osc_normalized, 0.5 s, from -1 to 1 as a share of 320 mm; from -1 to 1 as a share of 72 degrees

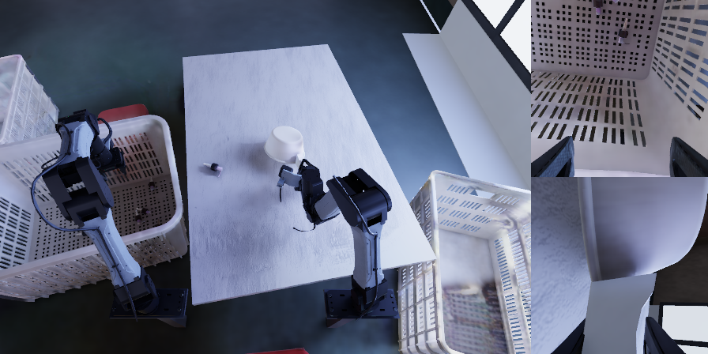R 467 -168 472, 96 4 -27, 27 -18 95, 32. L 392 486 517, 2 1 -100, 40 -92 0, 61. Camera -160 -10 1344, 55 -2 -83, 0 -100 2

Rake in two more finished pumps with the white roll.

[-0.287, 0.218, 0.003, 0.032, 0.027, 0.063, 1.00, 0.000, 0.000, 0.000, 0.000, 0.000, 0.000, -0.26]
